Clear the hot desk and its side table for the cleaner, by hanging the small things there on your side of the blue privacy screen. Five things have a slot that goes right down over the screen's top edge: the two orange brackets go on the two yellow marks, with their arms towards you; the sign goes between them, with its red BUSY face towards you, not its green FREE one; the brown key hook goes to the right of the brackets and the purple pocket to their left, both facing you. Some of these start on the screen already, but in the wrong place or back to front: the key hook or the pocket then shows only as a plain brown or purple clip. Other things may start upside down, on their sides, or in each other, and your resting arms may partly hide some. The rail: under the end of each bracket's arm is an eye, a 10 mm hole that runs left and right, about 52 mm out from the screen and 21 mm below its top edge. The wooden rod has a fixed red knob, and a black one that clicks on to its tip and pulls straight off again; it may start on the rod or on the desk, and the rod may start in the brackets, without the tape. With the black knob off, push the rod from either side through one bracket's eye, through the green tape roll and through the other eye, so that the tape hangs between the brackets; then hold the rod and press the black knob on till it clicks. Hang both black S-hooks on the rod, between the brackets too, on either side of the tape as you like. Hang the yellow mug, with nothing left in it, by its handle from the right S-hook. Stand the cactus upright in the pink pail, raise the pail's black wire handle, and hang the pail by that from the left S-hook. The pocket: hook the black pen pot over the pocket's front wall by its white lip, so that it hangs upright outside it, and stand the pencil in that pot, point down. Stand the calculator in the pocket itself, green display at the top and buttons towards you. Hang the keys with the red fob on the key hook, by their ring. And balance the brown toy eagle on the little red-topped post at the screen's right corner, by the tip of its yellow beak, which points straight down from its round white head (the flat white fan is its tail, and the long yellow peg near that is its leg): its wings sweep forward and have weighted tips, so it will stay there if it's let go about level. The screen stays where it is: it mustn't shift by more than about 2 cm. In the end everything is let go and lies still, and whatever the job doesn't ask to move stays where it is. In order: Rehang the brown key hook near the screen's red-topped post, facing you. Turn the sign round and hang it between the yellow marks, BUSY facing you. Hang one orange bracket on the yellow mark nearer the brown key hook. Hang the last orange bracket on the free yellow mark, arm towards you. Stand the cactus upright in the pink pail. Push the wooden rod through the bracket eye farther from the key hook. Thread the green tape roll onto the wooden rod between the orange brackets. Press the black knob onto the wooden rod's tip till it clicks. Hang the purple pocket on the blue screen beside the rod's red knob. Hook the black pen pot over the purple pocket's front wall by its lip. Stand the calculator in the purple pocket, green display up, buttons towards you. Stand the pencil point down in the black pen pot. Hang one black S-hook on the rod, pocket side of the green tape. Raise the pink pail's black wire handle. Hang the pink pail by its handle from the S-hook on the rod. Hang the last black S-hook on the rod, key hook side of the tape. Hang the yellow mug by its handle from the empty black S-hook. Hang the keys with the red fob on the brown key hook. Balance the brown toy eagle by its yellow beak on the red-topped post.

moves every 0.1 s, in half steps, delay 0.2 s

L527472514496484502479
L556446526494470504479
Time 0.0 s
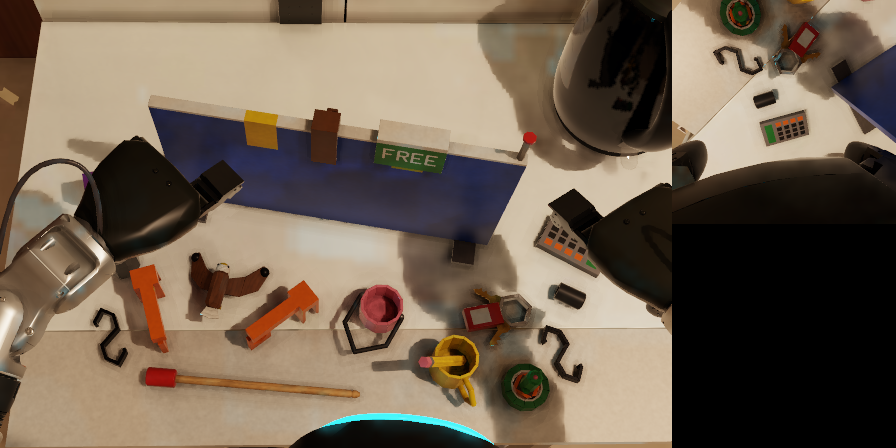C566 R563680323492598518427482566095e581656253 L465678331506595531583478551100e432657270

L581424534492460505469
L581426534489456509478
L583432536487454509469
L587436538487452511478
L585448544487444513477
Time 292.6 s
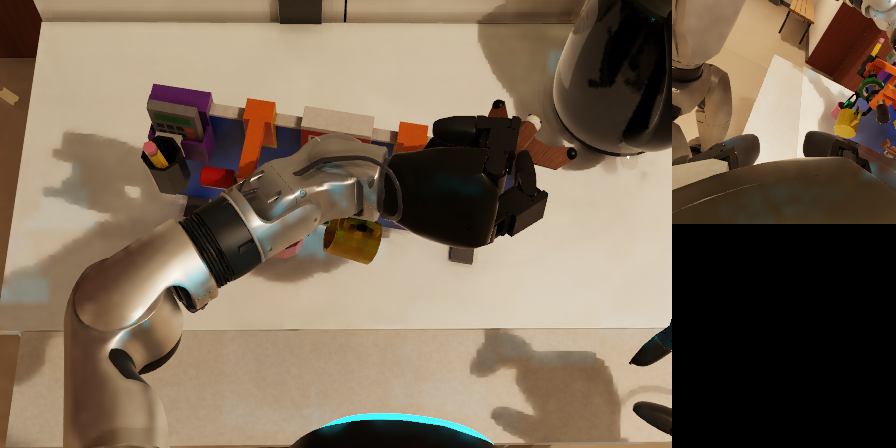C566 R564673293405532502487456589031e585635248 L536654338561526575578500437014e463646300

L498508500
L500506500
hold
hold
hold
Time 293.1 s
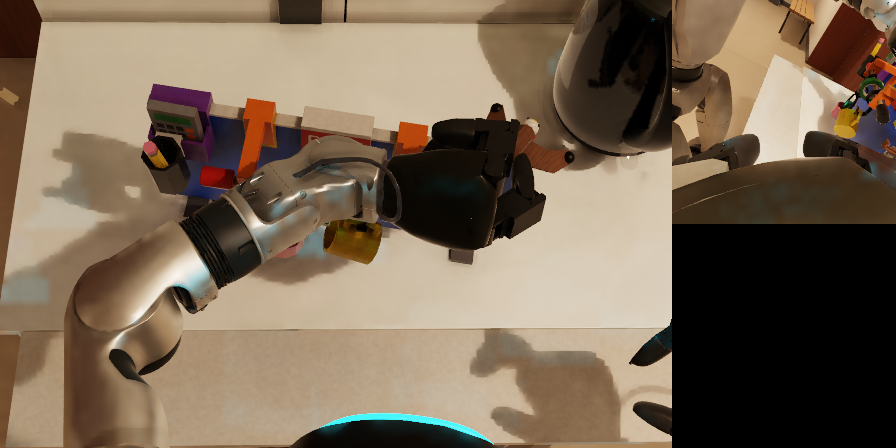C566 R564673293405532502487456589031e585635248 L536655338561527575578500437014e463646300

hold
L500500500500500500528
L500500500500500500528
L500500500500500500521
L500500500500500500515
L500500500500500500511
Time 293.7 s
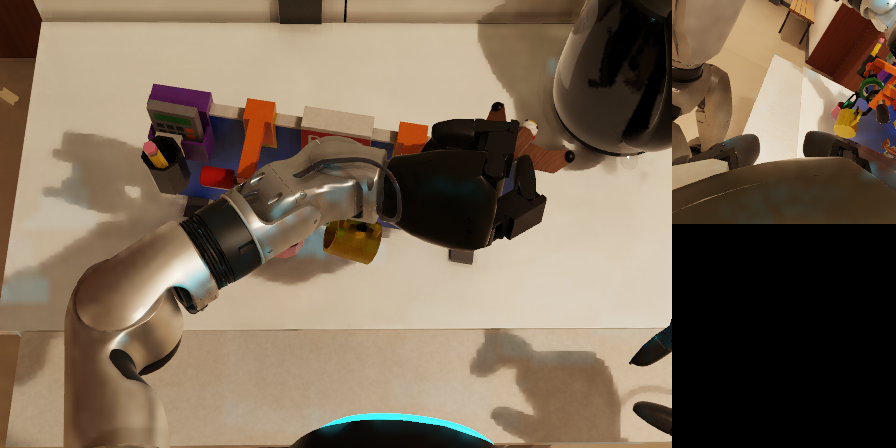C566 R564673293405532502487456589031e585635248 L536655338561527575578500437023e463646300

L500500500500500500508
L500500500500500500507
L500500500500500500506
L500500500500500500505
R514500497 L489486487500500500505
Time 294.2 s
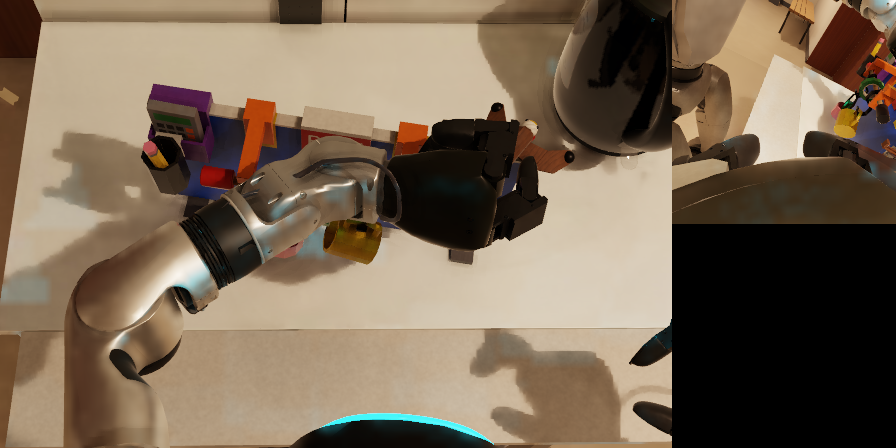C566 R564673293405532502487456589031e585636248 L536655338561527575578500437031e462646300

R528500496 L480474475500500500505
R536498497 L477470466487500493500
R536500497 L480468469475496488500
R538500497 L474476472458492481500
R542500495 L470480474448490478500
R548498496 L454486471438488473500
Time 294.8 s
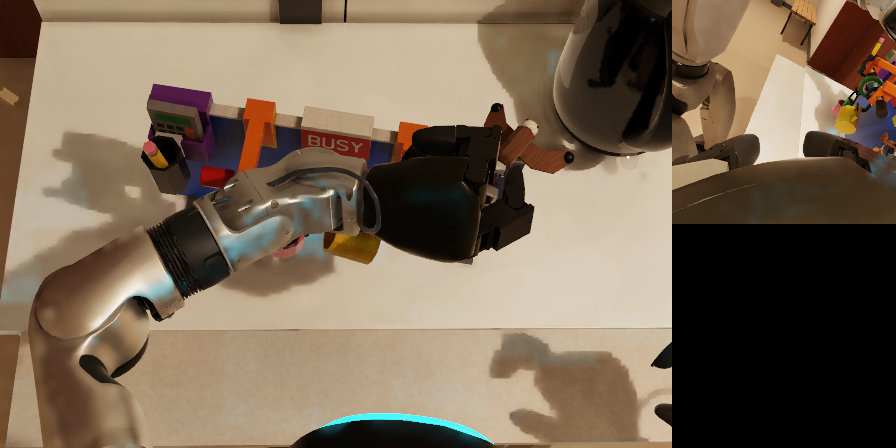C566 R569673293405531501486456589031e585638249 L531652334560531574579493439031e456645298

R552498496 L442488470432486471500
R536496499 L421498464426486469500
R522494500 L413502458423486468500
R508496499 L395510458423484466496
R506500500 L390512456423486464500
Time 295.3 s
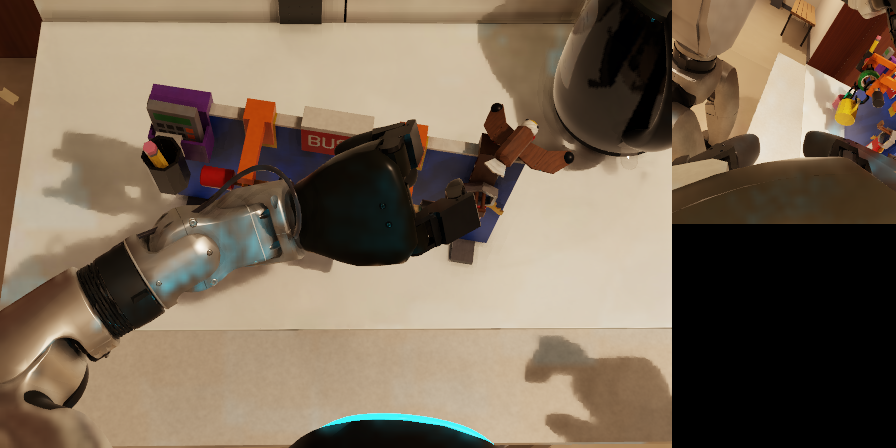C566 R577673292405531501487456589031e585643249 L514654328558557558580449469031e442648288

R504502498e501502486 L381514459425486463500
R504502498e501502486 L380516455427488463500
L375518459429486463500
R500496504 L375520461429484463500e473454436
L371522465429484463500e484464453
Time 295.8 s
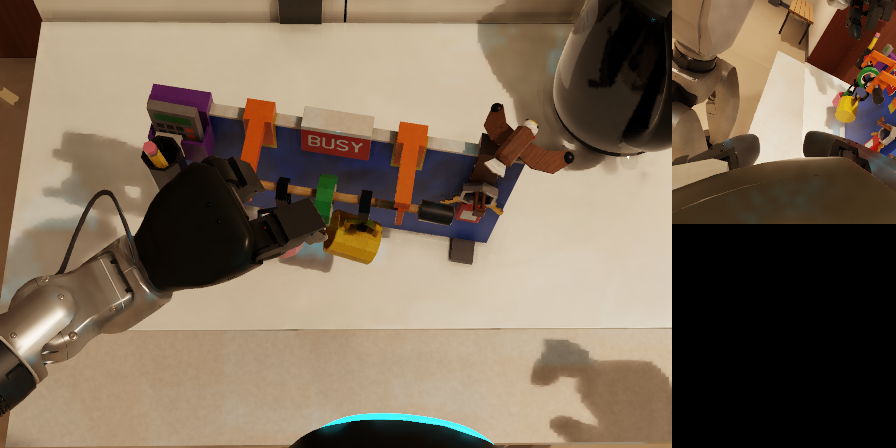C566 R578673292405531502488455589031e585644247 L486661319566569530567428519031e427644270

L371520465431484463500
L371518467433484465500
L371528463430484469500
L379526467436484471500
L385524468440482474500
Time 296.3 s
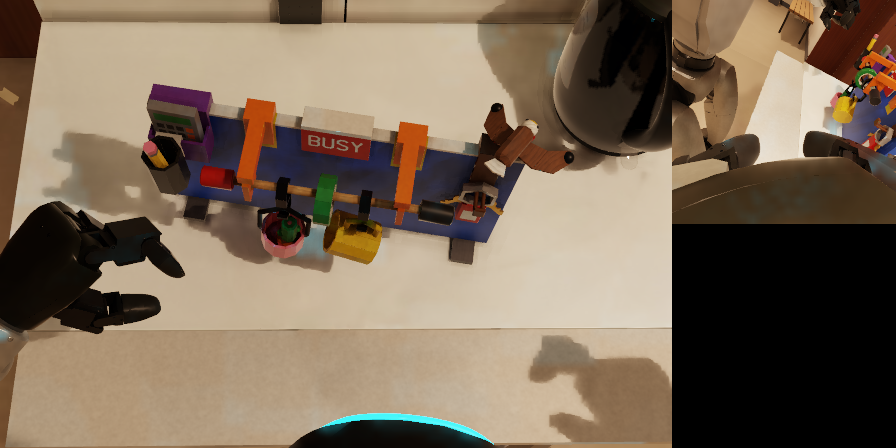C566 R578673292405531503488455589031e585644248 L459669311580560503545438564031e424639263

L404516475450484480500
L418510480461484485500
L451506486477490492500
Re499502490 L469504494490492499500
Re499502490 L486504495496496502500
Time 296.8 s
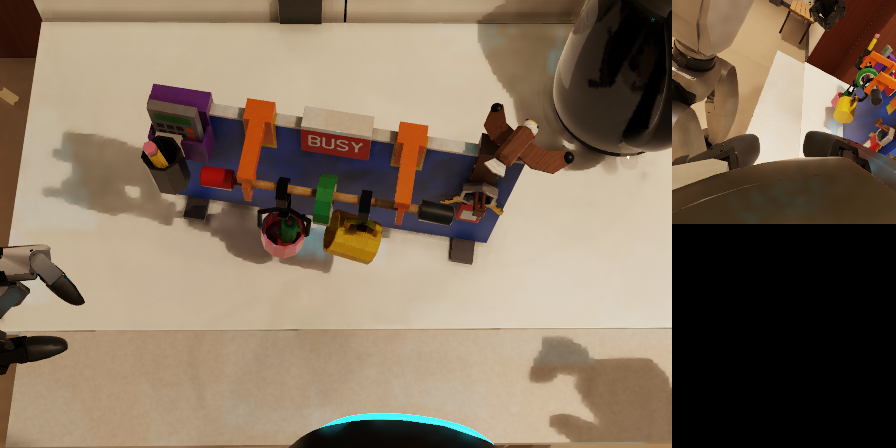C566 R578673292405531502488456589031e585644247 L443672306588546490531458585031e425644263

R500496504 L490504495496496504500
R498496504 L490502495
R500500500 L492504495
L494504496
L496502496
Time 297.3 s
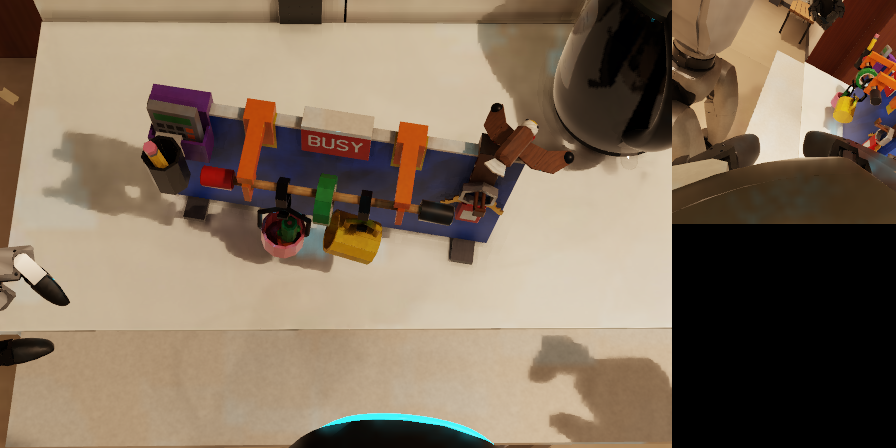C566 R578673292405532502487456589031e585644247 L441673306589544491529460587031e425644262

L496502498
hold
hold
hold
hold
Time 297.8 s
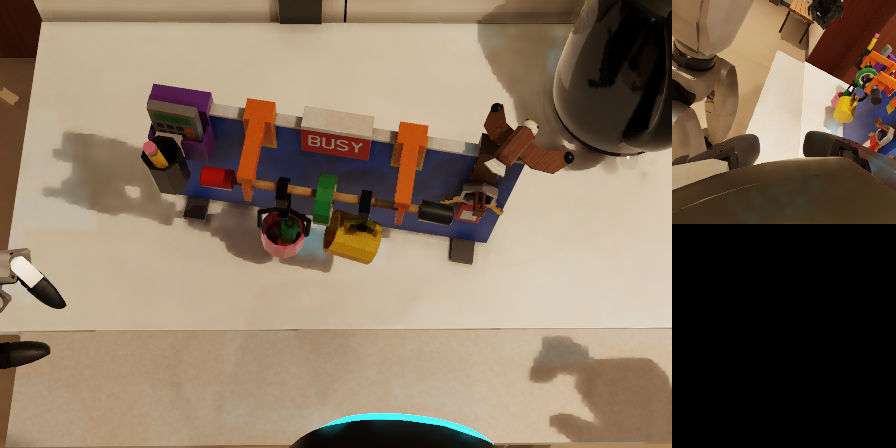C566 R578673292405532502488456589031e585644246 L440673305589546491529461588031e425644262

hold
hold
hold
hold
hold
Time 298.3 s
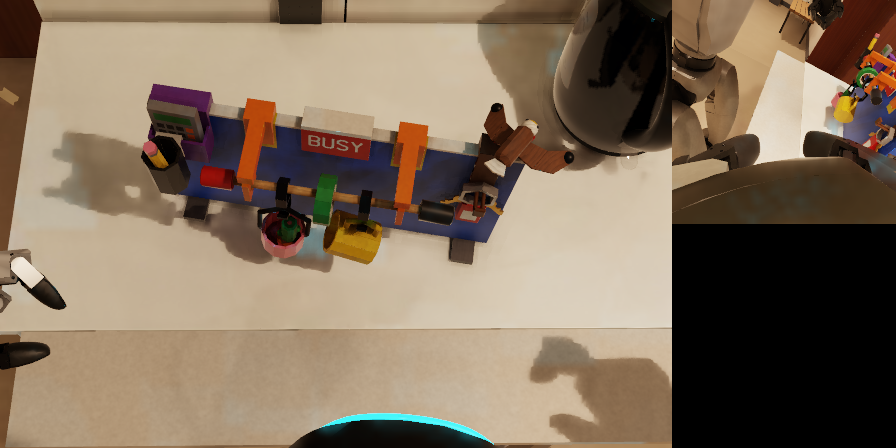C566 R578673292405532502488456589031e585644246 L440673305588546491529461588031e425644262

hold
hold
hold
hold
hold
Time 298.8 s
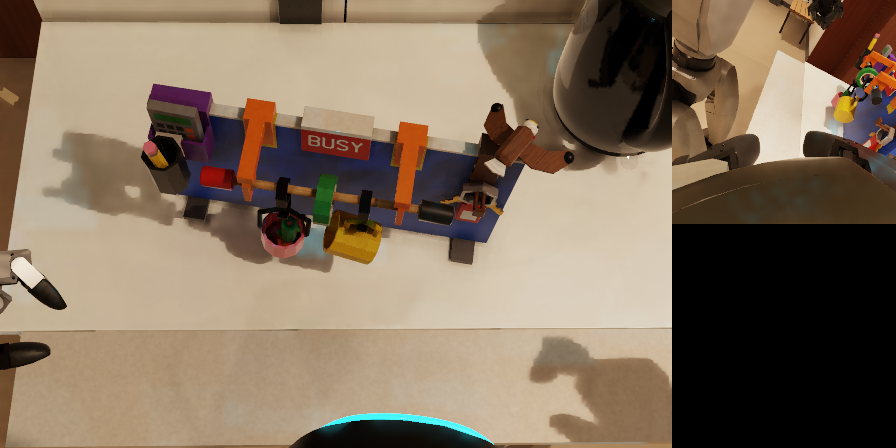C566 R578673292405531502488456589031e585644246 L440673305588546491529461588031e425644262

done
